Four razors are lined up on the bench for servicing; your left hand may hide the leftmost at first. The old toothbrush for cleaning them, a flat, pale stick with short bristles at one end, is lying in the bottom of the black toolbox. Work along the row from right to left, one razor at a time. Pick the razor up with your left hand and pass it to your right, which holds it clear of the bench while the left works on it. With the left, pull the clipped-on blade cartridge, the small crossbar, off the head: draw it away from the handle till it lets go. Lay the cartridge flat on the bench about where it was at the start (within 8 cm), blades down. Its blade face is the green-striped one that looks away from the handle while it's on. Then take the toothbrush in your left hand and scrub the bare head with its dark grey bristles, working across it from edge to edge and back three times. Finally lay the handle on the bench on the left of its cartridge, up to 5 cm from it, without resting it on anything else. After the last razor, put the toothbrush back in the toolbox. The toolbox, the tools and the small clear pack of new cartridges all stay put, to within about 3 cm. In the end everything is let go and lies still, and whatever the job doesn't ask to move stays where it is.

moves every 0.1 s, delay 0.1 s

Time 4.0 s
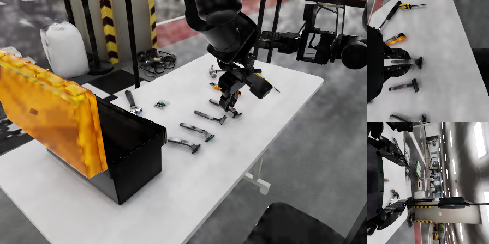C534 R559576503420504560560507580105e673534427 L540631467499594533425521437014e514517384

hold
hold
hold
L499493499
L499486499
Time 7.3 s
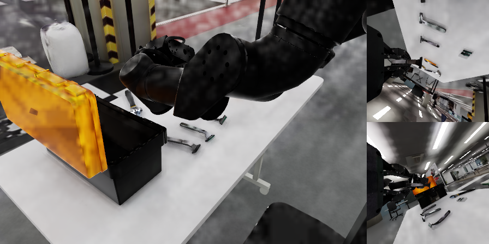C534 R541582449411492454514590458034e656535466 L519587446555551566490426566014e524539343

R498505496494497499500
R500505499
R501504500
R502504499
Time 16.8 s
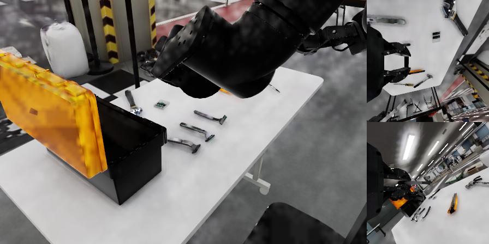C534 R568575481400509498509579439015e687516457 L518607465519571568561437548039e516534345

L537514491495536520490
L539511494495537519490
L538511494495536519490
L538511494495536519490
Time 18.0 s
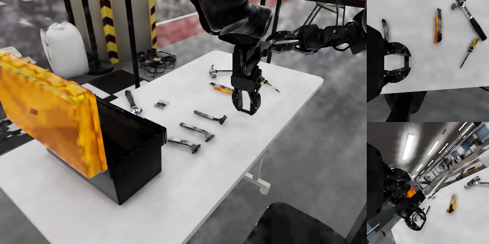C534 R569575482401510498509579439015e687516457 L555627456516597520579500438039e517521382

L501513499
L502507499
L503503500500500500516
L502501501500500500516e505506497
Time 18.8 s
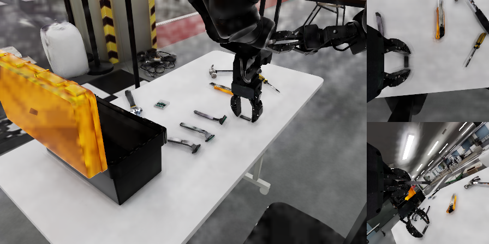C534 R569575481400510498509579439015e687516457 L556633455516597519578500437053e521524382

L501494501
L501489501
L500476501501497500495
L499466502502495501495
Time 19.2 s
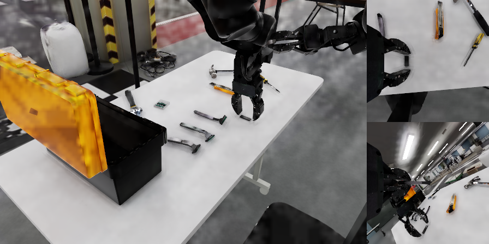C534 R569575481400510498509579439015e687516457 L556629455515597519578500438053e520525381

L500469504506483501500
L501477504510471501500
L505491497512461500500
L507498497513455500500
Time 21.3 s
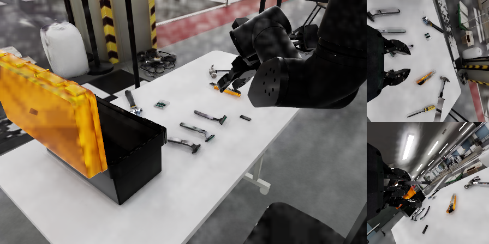C534 R569575481400510498509579439015e687516457 L534606464468579552588504547049e552548351

L420470485507489500500e504501494
L415471472506487501500e505501493
L413475456504486501500e505501492
L417478444503485501500e505501492
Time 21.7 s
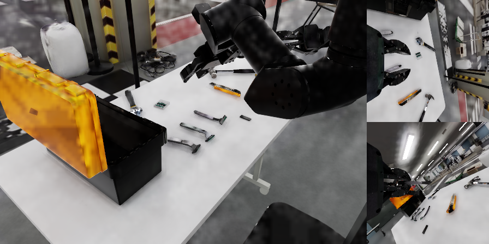C534 R569575481400510498509579439015e687516457 L502594456460574554580500560049e554548349

L421481432501483501500e505501491
L431484424500483500500e505501491
L440486419500483500500e506501491
L451489417499484499500e507500491
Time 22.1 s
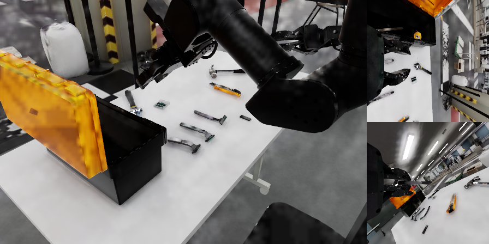C534 R569575481400510498509579439015e687516457 L471587429448573545565500576049e556548345

L462491421499485499500e506500492
L471491429499486500500e506500492
L481493440499488499500e505500493
L489495455500491499500e504500495
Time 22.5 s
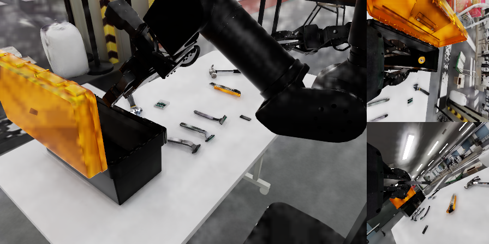C534 R569575481400510498509579439014e687516457 L457583399441574533549500587049e558548342

L494497472500495500500e503500497
L498500488e502500499
L500500497
hold
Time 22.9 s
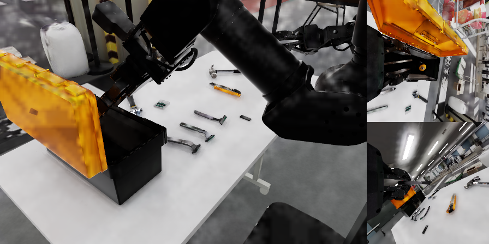C534 R569575481400510498509579439014e687516457 L455582389440574529543500590049e559549341

hold
hold
L499506500499500498477
L497512501498500497477
L493526503497501493483
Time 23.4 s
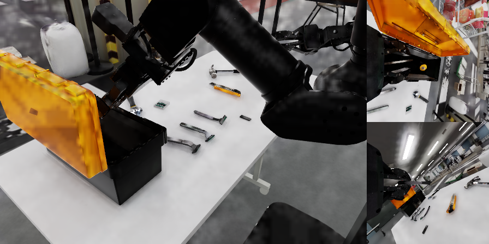C534 R569575481400510498509579439014e687516457 L455584390441575528543500590038e557548342

L491537505495501490494
L492544505494501488500
L494546505494502487500e465494504
L501547500493501486500e467493502
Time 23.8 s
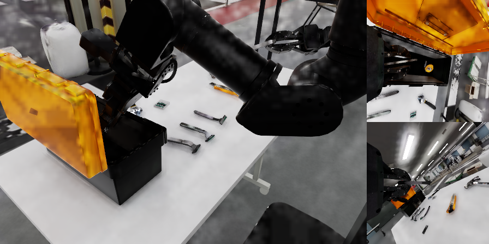C534 R569575481400510498509579439014e687516457 L452599392453585524545499589027e548547345

L506547494491500486500
L510546495491501484500
L510544495491501483500
L504535496492500485500
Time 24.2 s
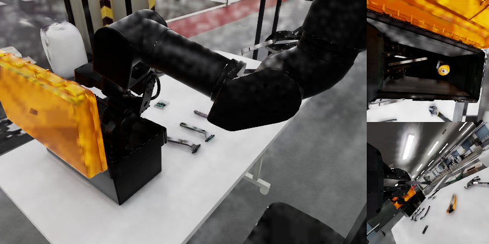C534 R569575481400510498509579439014e687516457 L455619390474596514545500589027e535544349

L502529498493500487500
L498519500496500492500
L498513500498500497500e483490501
L499508499e491495495
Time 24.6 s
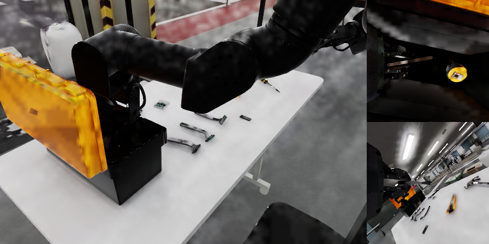C534 R569575481400510498509579439014e687516457 L456630390489599507545499589027e523538355

L499505496
L498502498499500500473
L499501499500500500473
L498500499500500500483
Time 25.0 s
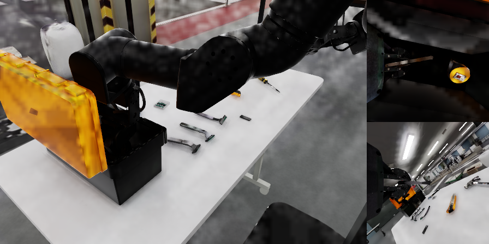C534 R569575481400510498509579439014e687516457 L456632390490599506545500589015e521537354

L499501498500500500489
L499500499500500500489
L499500499500500500489
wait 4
R493498494499500500490 L500495500501500502490
R485497488497500500490 L500491500502500504490
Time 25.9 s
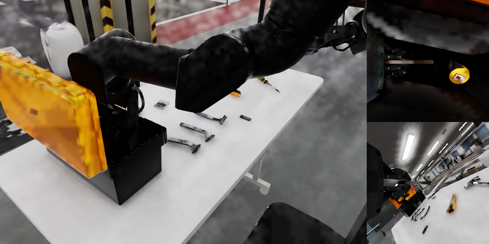C534 R568575481401510498509579439014e687516456 L456631389489599506545500589012e522537353

R468493473495500500490 L500481500504500508490
R454490464494500499490 L500472501505500511490
R446485457492499501490 L496462501507499514490
R445484456492500501490 L493456503508499515490e528512472
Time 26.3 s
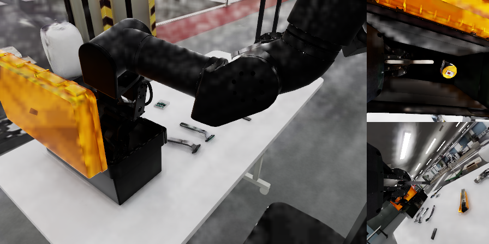C534 R555573471401512497511574434014e685521451 L455622390476596512546500589012e531542347

R445485456492500500490 L492449502508500516490e525508471
R447484457493499501490 L490445499508500517490
R461487469495499501490 L498441497508499516490
R473490480496500501490 L506439495507499514490
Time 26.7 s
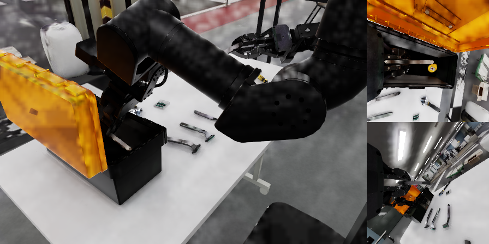C534 R535569454401513496512567426014e677531443 L451600392455586524546499589012e541546338

R487495491 L513446500507503511490e519501478
R495497496 L517453507507507508490e511498474
L524475522506515502490
L530490538507522497490
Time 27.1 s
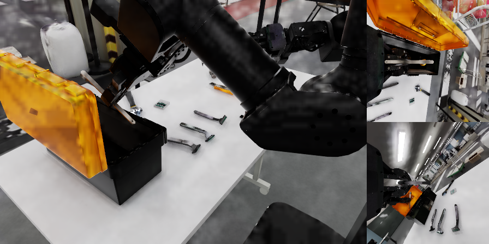C534 R530567451401512496511565425014e674534440 L458579396447576538553496584012e547546330

L535501548507526494490
L535505551507527493490
L536507552507528493490e456478478
L535508551507528493490e453475486
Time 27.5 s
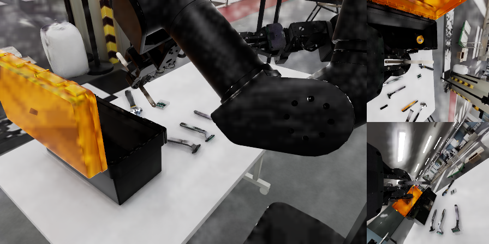C534 R530567451401512496511565425014e674534440 L472578417473573563580480557012e537541321

L536520543506529492490
L538527541506529493490
L539536535506529493490
L541539534507530492490
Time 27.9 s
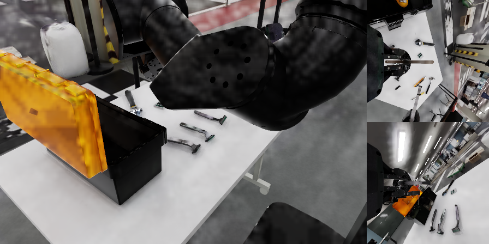C534 R530567450401512496511565425014e674534440 L488585436511565575593466515012e521533321

L538541530505527493490
L538538531505523494490
L538528526503514497490
L536521520500506499490
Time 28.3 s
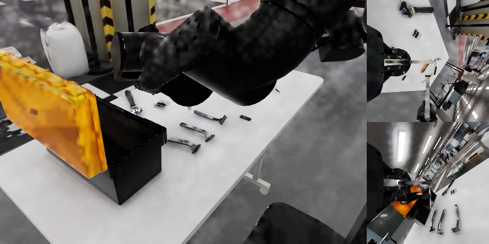C534 R530567450401512496511565425014e674534440 L504600449544556570588458478012e516533335

L532505509
L528495499
L519491495
L512492495
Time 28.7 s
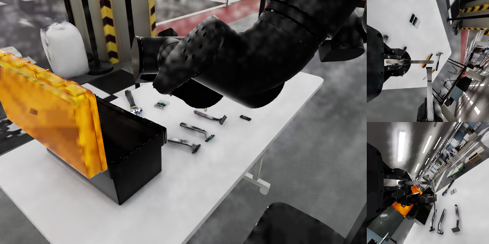C534 R530567450401512496511565425014e674534440 L517602452547556568587457475012e519535337

L504496497e506503495
Le505503499
hold
L501499502
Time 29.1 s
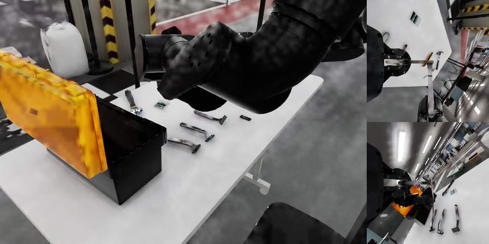C534 R530567450401512496511565425014e674534440 L518601451547556568587458475012e520536335

L501499502
hold
hold
hold
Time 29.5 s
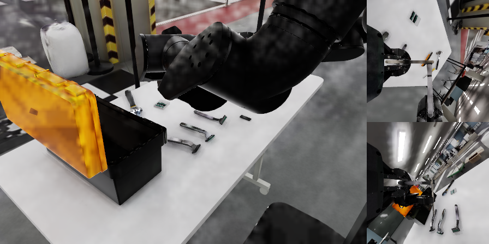C534 R530567450401512496511565425014e674534440 L519600451547556569587457475012e520536335

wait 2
L503500498499502497507
L505501496497505495500
L501501496497504496500
L498499497498502498500
L498496502500500499500
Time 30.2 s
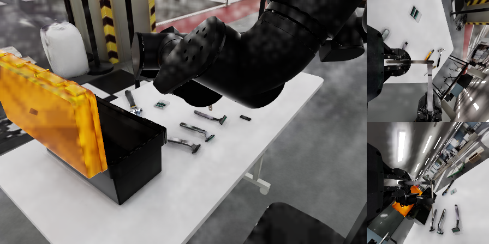C534 R530567450401512496511565425014e674534440 L520600450553555565583452472012e519535337

L498494506
L498493508501499500500
L497492509
L499498502502499500500
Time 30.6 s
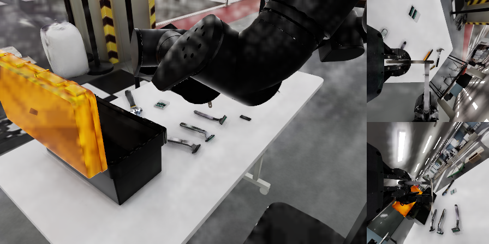C534 R530567450401512496511565425014e674534440 L519598452553554565583452472012e518535338

L500503496
L502511487501499499500
L501514484
L501514485500499499500
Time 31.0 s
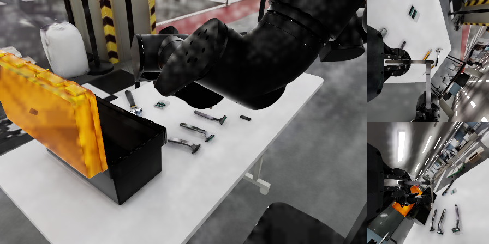C534 R530567450401512496511565425014e674534440 L520600450553552567583452472012e519536336

L500510488501499499500
L499502497
L498498503
L497490511501499500500
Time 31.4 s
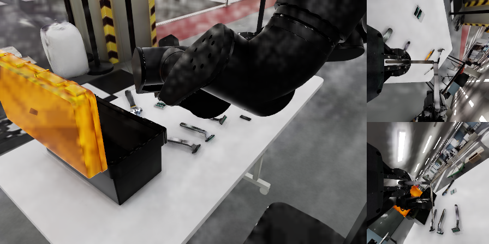C534 R530567450401512496511565425014e674534440 L520602447553551568583452472012e521536334

L496486516
L496487515502499500500
L497490512
L499498502502499500500
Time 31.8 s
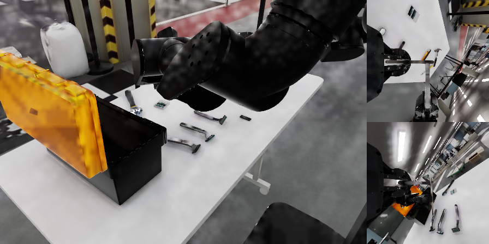C534 R530567450401512496511565425014e674534440 L519598452552550569583452472012e520536336

L500503495
L501511487501499499500
L501514484
L500514484500499499500
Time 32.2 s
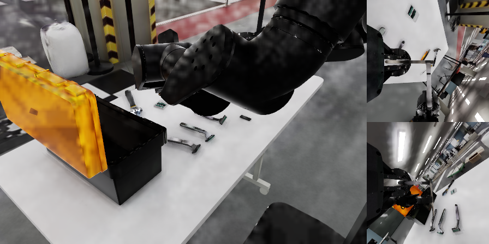C534 R530567450401512496511565425015e674534440 L520599450552547571583452472012e521537334

L500510488501499500500
L499502497501499500500
L498497503501499499500
L496490511
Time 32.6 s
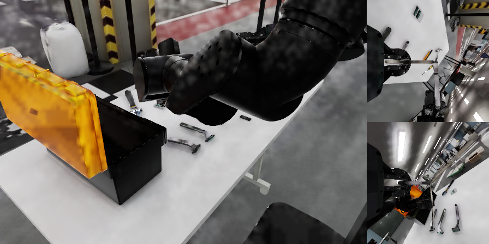C534 R530567450401512496511565425015e674534440 L520602447551546572583452472012e523537332

L495486516501499500500
L495487515502498500500
L497490511
L499499502
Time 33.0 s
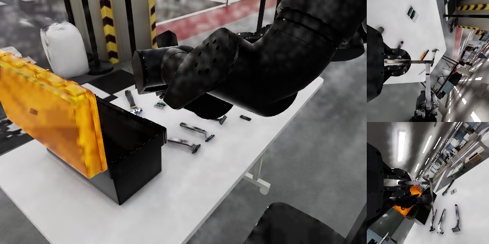C534 R530567450401512496511565425015e674534440 L519598452551545574583452472012e522537334

L500503496502499500500
L501510488
L501516482
L500514484500499499500
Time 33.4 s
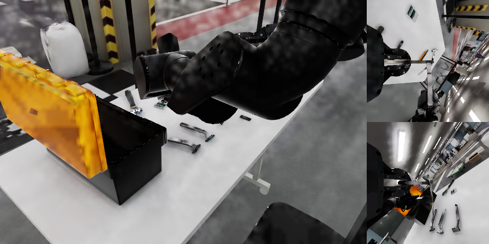C534 R530567450401512496511565425015e674534440 L520599450550543575583452472012e524538333

L500510488
L499503496501499500500
L498496504e504503502
L496490511502499500500
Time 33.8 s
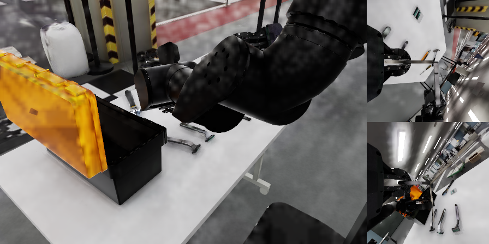C534 R530567450401512496511565425015e674534440 L520602447550542576583452472012e525538330

L497485516
L497487514502499499500
L497489512
L498499502
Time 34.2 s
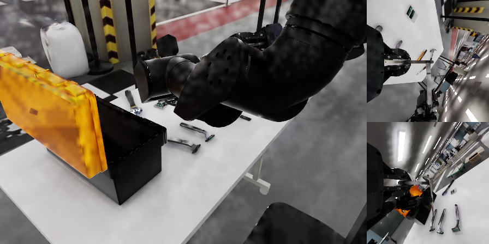C534 R530567450401512496511565425015e674534440 L519598452549540577583452472012e526539333

L499505494
L501509494
L501510497
L494513503
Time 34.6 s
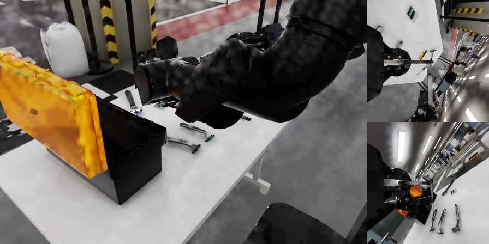C534 R530567450401512496511565425015e674534440 L519599451549540578583452472012e526539333

L487518506
L472508500
L462496494
L466488491
